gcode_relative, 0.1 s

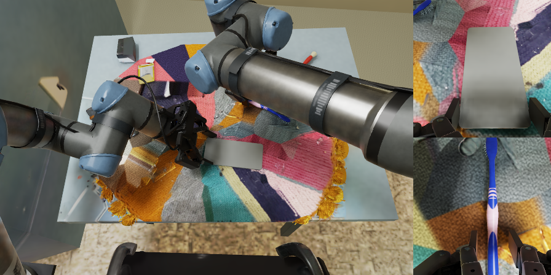R 559 -35 21, -16 -26 -95, -87 50 1, 37. L 394 57 12, -3 -71 -71, -100 4 0, 75. Camera 61 3 765, 44 8 -90, 9 -99 -5

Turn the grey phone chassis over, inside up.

T1 G91 G1 X-2.1 Y-1.1 Z16.0 A-0.1 B-0.4 C0.0 S77.8
T2 G91 G1 X-0.7 Y-0.6 Z13.9 A0.2 B2.1 C1.7 S64.6
